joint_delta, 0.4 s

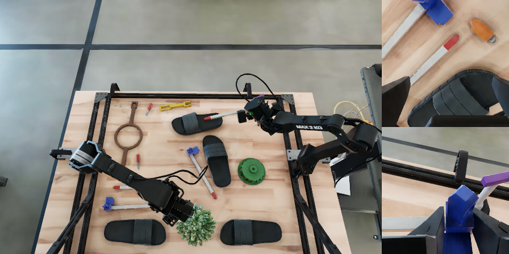R joints -33 79 32 -5 38 27, 260 -266 101, 78 6 -62, 19 -97 13, 22. L joints -26 120 103 -82 5 -74, -174 136 122, 0 16 -99, -67 -74 -12, 79. Camera -294 14 1054, 43 0 -90, 1 -100 0

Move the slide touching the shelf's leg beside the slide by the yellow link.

R500500500500500500478 L397530547480534081501
